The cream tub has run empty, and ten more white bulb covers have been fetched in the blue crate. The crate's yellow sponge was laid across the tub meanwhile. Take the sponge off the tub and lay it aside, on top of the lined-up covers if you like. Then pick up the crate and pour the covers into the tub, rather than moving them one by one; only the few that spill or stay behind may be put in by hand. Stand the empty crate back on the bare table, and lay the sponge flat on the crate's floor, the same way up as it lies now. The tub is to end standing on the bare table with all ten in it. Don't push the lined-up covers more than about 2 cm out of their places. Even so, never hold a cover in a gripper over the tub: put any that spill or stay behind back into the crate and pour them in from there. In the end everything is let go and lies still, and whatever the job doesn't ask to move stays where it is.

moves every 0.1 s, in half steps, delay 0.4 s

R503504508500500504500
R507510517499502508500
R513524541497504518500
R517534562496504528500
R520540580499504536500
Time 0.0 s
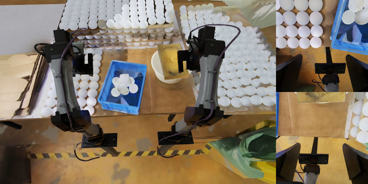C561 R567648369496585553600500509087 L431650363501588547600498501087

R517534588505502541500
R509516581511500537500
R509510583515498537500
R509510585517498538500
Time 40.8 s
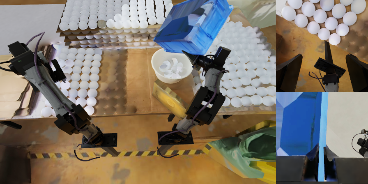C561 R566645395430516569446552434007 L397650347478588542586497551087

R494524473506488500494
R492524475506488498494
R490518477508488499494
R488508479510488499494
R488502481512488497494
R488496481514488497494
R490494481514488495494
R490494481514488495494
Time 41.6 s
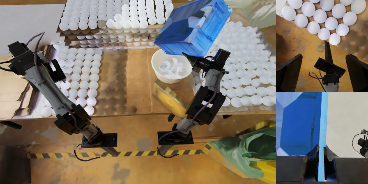C561 R567649395430517569445550432007 L397650347478588542586498551087

R490494481514488495494
R489492483514488495494
R489490483516488495494
R489490483516488495494
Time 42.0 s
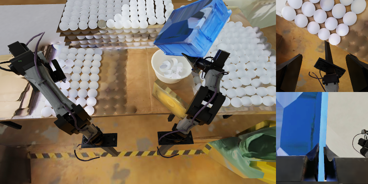C561 R567650394430518569445549432007 L397650347478588542586497551087

R489488483516488495494
R489488483516488495494
R483488483519488493494
R478486480519486490494
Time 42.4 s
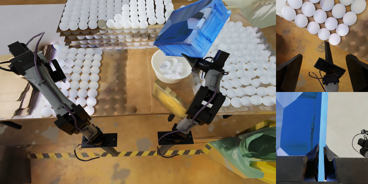C561 R567650394430518569446549432007 L397650347478588542586497551087

R458484476524484478494
R442480473529484468494
R422470472534482457494
R408458468540482447494
R405448462545480441494
R405440456547480438494
R411438455543480437494
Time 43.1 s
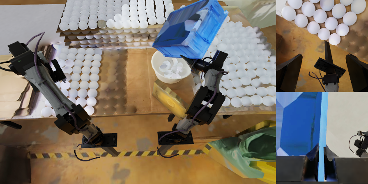C561 R564652393429521567450551431007 L397650347478588542586498551087

R417442457539482437494
R423450458531482436494
R427458460523484438494
R431462460519486437494
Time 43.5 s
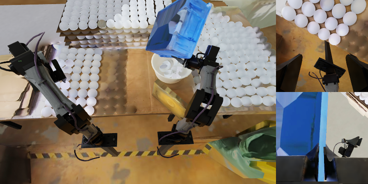C561 R552651393430532564468567433007 L397650347478588542586498551087

R433464458519486439494
R439470459519488439494
R443474459519490441494
R449478460521494441494
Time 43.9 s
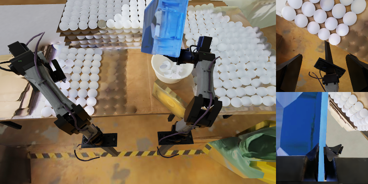C561 R541645391437546563494578437007 L397650347478588542586498551087

R453478462523496442494
R459476465527498442494
R463468467531500444494
R468460477536500447494
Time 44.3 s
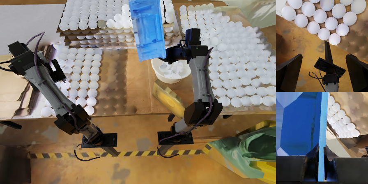C561 R529643386448561560521577440007 L397650347478588542586498551087

R473454488540502451494
R480446502546500456494
R483444517550500458494
R485444531553498460494
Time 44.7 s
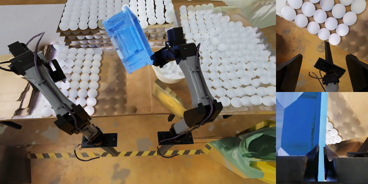C561 R519645380463572559546569445007 L397650347478588542586498551087

R485444541555496462494
R486460545555496462494
R486468551557496465494
R488492551555500468494
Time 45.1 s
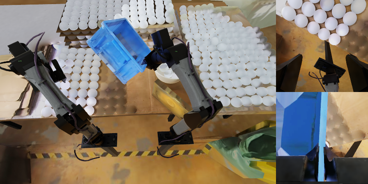C561 R512644375474572565566562458007 L397650347478588542586498551087

R496518548551506468494
R507510539546510476494
R513498533548512480494
R511482535553514488494
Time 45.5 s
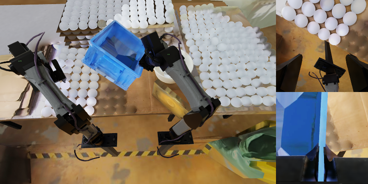C561 R508646376482567572582550474007 L397650347478588542586498551087

R507480539557516491494
R505460539552516498494
R505466539550516496494
R507476539551518494494
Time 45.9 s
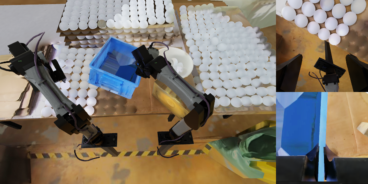C561 R507664376493568573593531480007 L397650347478588542586498551087

R509496537551518490494
R509478533545518494494
R509480533543518495494
R507484537545518496494
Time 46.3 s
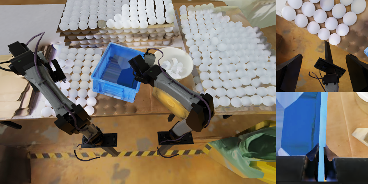C561 R507673376498563578596522485007 L397650347478588542586498551087

R503492538544520498494
R507508533538518497494
R505518533534518497494
R505526533530518498494
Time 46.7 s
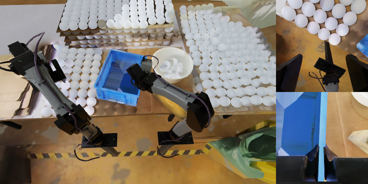C561 R508682376503559581598512488007 L397650347478588542586498551087

R506526529526518498494
R504504526526516500494
R504492522522514500494
R505496518518514497494
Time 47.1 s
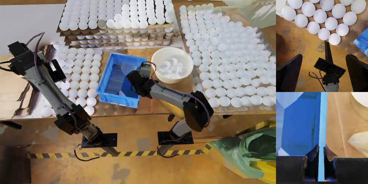C561 R508692375505555583599508489007 L397650347478588542586498551087

R509502513512512495494
R509504511513512493494
R514508503507512491494
R514512499503510488494
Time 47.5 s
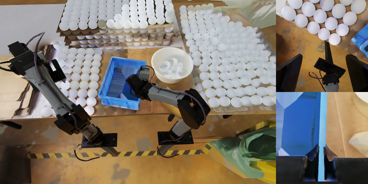C561 R508698375507555583599505489007 L397650347478588542586498551087

R516516495501510488494
R519520493497508486494
R519522491495508486494
R521526490493508483494
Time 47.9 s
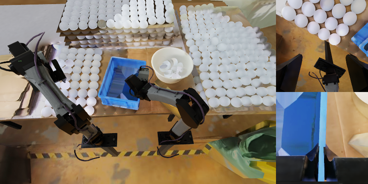C561 R508699376507554584599503489007 L397650347478588542586498551087

R523528488491508481494
R523526488491508481494
R523526488491508483494
R523526486491508483494
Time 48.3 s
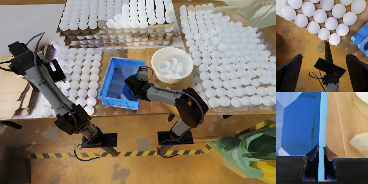C561 R508700376508554584599503489007 L397650347478588542586498551087

R523526488491508483494
R523526488493508483494
R523526486493506483494
R523526488493506485494
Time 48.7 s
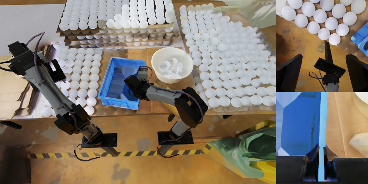C561 R508700376508554584599502489007 L397650347478588542586498551087

R523526488493506485494
R523526486493506485494
R523526486493506483494
R523526488493508483494
R523526488493508483494
R523526488493506485494
R523526488493506485494
R523526486493506485494
R523526486493506483494
R523526488493506483494
R523526488493508485494
R523526486493506485494
R523526486493506485494
R523526486493506485494
R523526488493506483494
R523526488493506483494
R523526488493506485494
R523526488493506485494
R523526488493506485494
R523526488493506485494
R523526488493506485494
R523526488493506485494
R521524490493506485494
R519524491495504488514
R519522493497504490512
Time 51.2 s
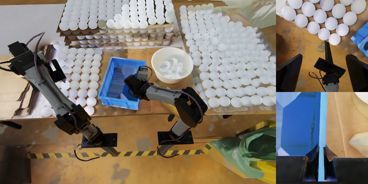C561 R508700376509554583599501488007 L397650347478588542586498551087

R516518495499504490528
R514502499503502492518
R514478501505502492527
R514458501505500492517
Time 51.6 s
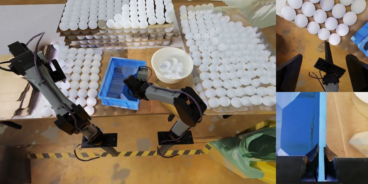C561 R508701376511555583599501486013 L397650347478588542586498551087

R514426499503498490524
R516398497501496490515
R519390486497488490520
R524396472491480489512
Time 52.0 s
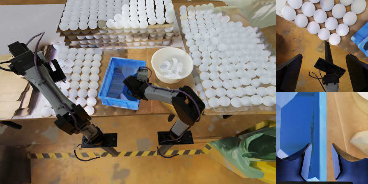C561 R507701376511555583599502485051 L397650347478588542586498551087

R530420454481468484516
R530440446475460482510
R539454443472452480508
R543458441472448480500
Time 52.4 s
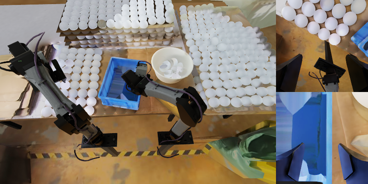C561 R504689378508554584599506487073 L397650347478588542586498551087

R553458440472444478500
R559456441474442478500
R573456440476440478500
R583460439476438476500
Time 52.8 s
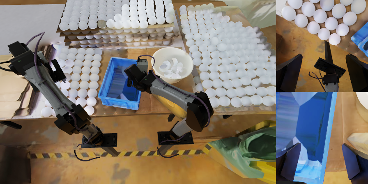C561 R505680373493563577600505505086 L397650347478588542586498551087

R593464437478440476500
R597466438480440476500
R583474441482446478500
R583478443484450481500
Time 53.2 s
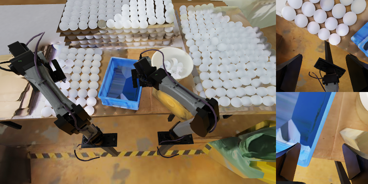C561 R511675369482572567597503523086 L397650347478588542586498551087

R585480441485452483500
R595480442487454485500
R597478440489456487500
R593478437489456489500
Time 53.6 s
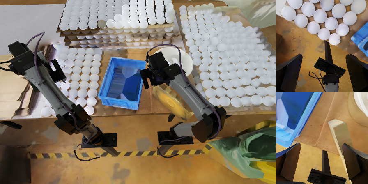C561 R525671365474580554590500543086 L397650347478588542586498551087

R589482437489456491500
R559486443493462493500
R549498440492464495500
R541506439490466497500
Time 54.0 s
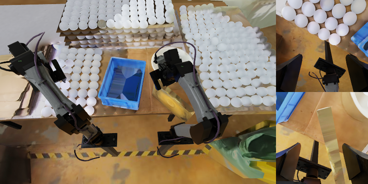C561 R538670362472584547586500552086 L397650347478588542586498551087

R545510439490470497500
R528508446492474497500
R510518447490476499500
R502526446490478499500
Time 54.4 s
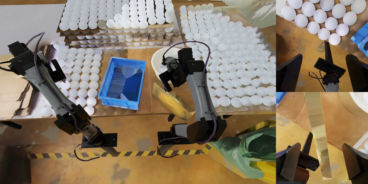C561 R549670359469586541580500559086 L397650347478588542586498551087

R505530444488484499500
R504526448490486499500
R502520454492486501500
R501516464496488500500
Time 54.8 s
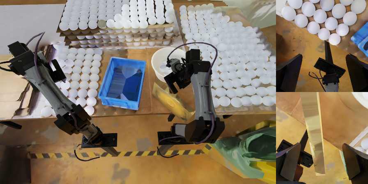C561 R554671357468587538577501564086 L397650347478588542586498551087

R498512474500488500500
R497508482504488498500
R499506488508488499500
R499504486508488499500
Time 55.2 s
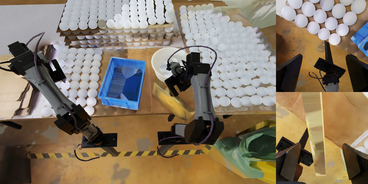C561 R555675354467588534576503565086 L397650347478588542586498551087

R499504484506488498500
R497502482504490498500
R498502480502490498500
R498502478500490500500
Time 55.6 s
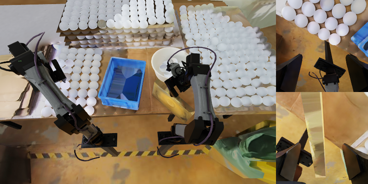C561 R555676355467588535576503565086 L397650347478588542586498551087

R498502478500490500500
R498502478500490500500
R498502478500490498500
R498502478500490498500
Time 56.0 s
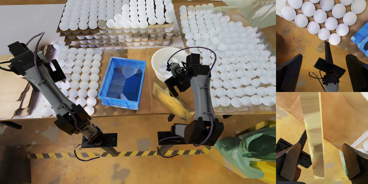C561 R555676355467587536575502566086 L397650347478588542586498551087

R498502478500490498500
R500502478500490498500
R500502478500490498500
R498502478500490500500
R498504478498492500500
R498504478498492500500
R500504480498494500500
R498512478498492500500
R496518476498492500500
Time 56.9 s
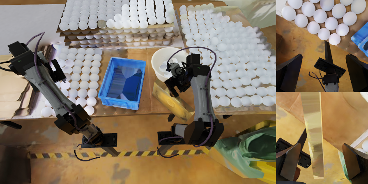C561 R555675355467587536575501567086 L397650347478588542586498551087

R494534475498492500492
R492544479502490500492
R491554481502490500482
R493556487504490500487
R493546493506490498478
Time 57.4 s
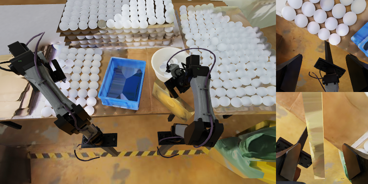C561 R555678353467588535574502567084 L397650347478588542586498551087

R492536497506490498485
R494520500508490499474
R496514498506492498483
R497506494504492498474
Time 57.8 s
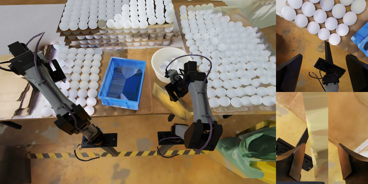C561 R555688351466588533574504567062 L397650347478588542586498551087

R497504492504492498484
R497502492502492500488
R495502490502492500491
R495502490502492500492
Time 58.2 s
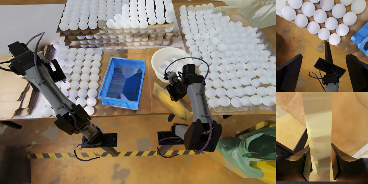C561 R555690352466588534574502567035 L397650347478588542586498551087

R495502490502492500492
R495500490502492500490
R495498490502492500490
R493478491502494500490
R492458495502496502490
R482422505503504506490
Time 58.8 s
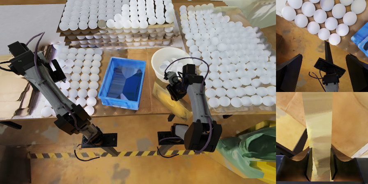C561 R555690352466587535574502568029 L397650347478588542586498551087

R473390516505512510490
R456374528505522518490
R443378531500530526490
R431388531495536534490
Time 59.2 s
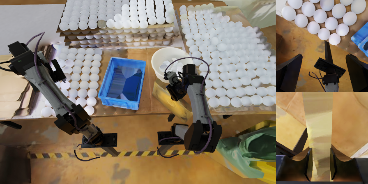C561 R554688352466587535573501568029 L397650347478588542586498551087

R425394534495538540490
R417402535492538544490
R411408539492538546490
R407426537490534543490
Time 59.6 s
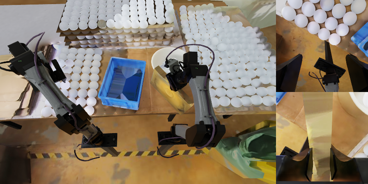C561 R549669359464582545579502561028 L397650347478588542586498551087

R409438535489532541490
R423450532491526537490
R423454540493526538490
R418456547495526538490
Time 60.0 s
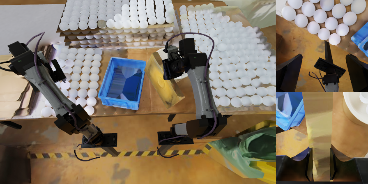C561 R538655367458576550587518546028 L397650347478588542586498551087

R420456548497522534490
R415458553499522536490
R411462555499524538490
R418462551501522536490
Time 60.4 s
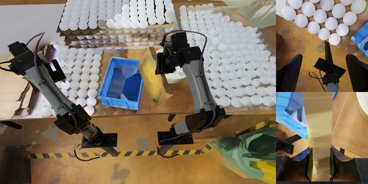C561 R528652370454574549589534531028 L397650347478588542586498551087

R413466555501524536490
R411470559501526538490
R417472555503524534490
R415482559501526534490
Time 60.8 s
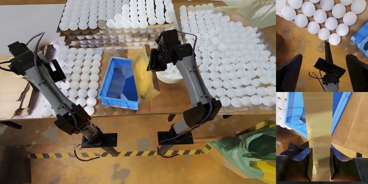C561 R517652375450572549586547519028 L397650347478588542586498551087

R415494561499528536490
R425500558499526532490
R433508555502526528490
R444504552506524527490
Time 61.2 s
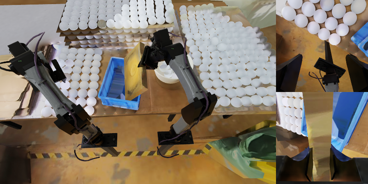C561 R506652380445567551580560507028 L397650347478588542586498551087

R448500550508520525490
R460490545510516521490
R469488542513512517490
R475492536515510513504
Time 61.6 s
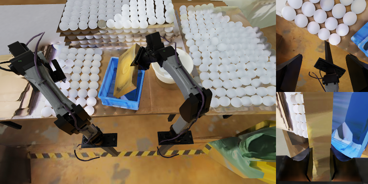C561 R497657384443564552573568495028 L397650347478588542586498551087

R477496532513508511490
R480496528513506509493
R480490528515506511493
R482486529515506509493
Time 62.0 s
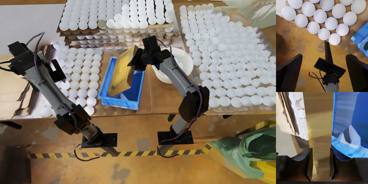C561 R493661386443562554568573489028 L397650347478588541586498551087

R484486525515504509490
R484484525515504507490
R484486523515504507490
R486482523515504507490
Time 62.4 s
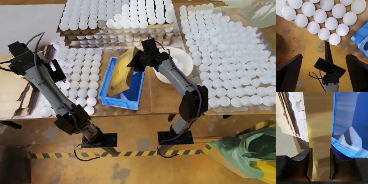C561 R492664387443562554567573487028 L397650347478588541586498551087

R486478523515504507490
R488472523515504507490
R488472523515504507490
R488472521515504507490
